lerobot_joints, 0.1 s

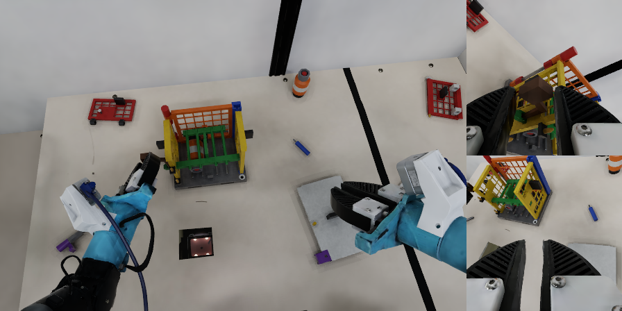R joints -27 51 -38 54 64 -57, 251 -211 206, 63 49 -60, 36 -87 -33, 15. L joints -34 93 -25 -19 -50 -46, 376 110 125, 92 -31 -25, 0 -62 79, 33. Camera 119 -21 686, 41 -5 -91, -13 -99 0
{"right_j1.pos": -26.6, "right_j2.pos": 51.5, "right_j3.pos": -38.2, "right_j4.pos": 53.9, "right_j5.pos": 63.9, "right_j6.pos": -56.6, "right_grip.pos": 16, "left_j1.pos": -34.5, "left_j2.pos": 93.1, "left_j3.pos": -24.7, "left_j4.pos": -18.9, "left_j5.pos": -50.3, "left_j6.pos": -46.2, "left_grip.pos": 34}

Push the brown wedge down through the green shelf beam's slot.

{"right_j1.pos": -26.6, "right_j2.pos": 51.5, "right_j3.pos": -38.2, "right_j4.pos": 53.9, "right_j5.pos": 63.9, "right_j6.pos": -56.6, "right_grip.pos": 18, "left_j1.pos": -35.1, "left_j2.pos": 94.1, "left_j3.pos": -24.6, "left_j4.pos": -19.7, "left_j5.pos": -51.4, "left_j6.pos": -46.2, "left_grip.pos": 0}
